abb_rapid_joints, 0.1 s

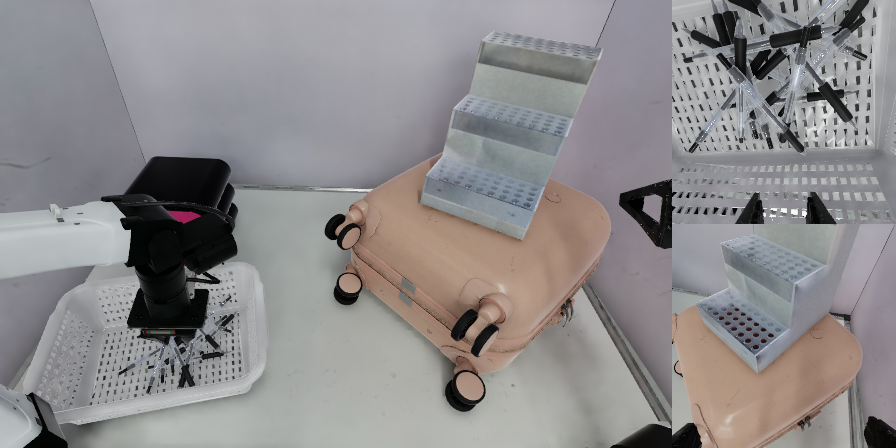R joints 25 45 87 -68 13 3, 190 -358 428, 88 17 -44, 21 -98 4, 91. L joints -44 85 61 -71 -7 -50, 178 262 128, 4 13 -99, 12 -99 -12, 24. Camera -176 8 685, 76 1 -65, 3 -100 2
T_ROB_R: MoveAbsJ [24.9,44.8,86.6,-68.3,12.7,3.1], vmax, fine, tool0;
T_ROB_R: g_MoveTo 90.7;
T_ROB_L: MoveAbsJ [-43.7,84.8,61.1,-70.5,-7.2,-50.2], vmax, fine, tool0;
T_ROB_L: g_MoveTo 23.6;

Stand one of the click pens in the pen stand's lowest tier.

T_ROB_L: MoveAbsJ [-52.0,93.3,62.1,-70.2,-16.4,-86.8], vmax, fine, tool0;
T_ROB_L: g_MoveTo 22.9;
